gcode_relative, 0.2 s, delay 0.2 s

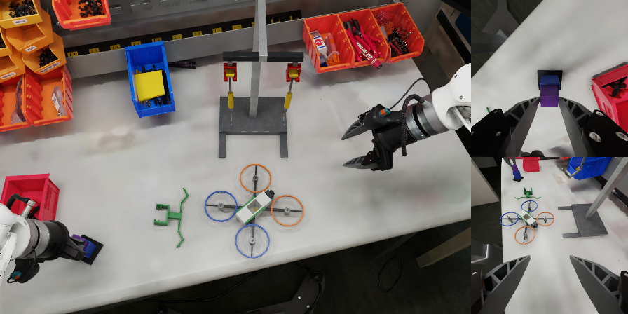R 436 -252 169, 19 58 -79, 95 -30 1, 64. L 395 385 81, 22 -14 -97, 61 79 2, 29. Camera 85 87 916, 46 -10 -88, -22 -98 0

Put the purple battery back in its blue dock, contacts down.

T1 G91 G1 X0.0 Y0.0 Z0.0 A0.0 B0.0 C0.0 S64.9
T2 G91 G1 X0.4 Y0.0 Z-6.3 A0.0 B0.0 C0.0 S0.0
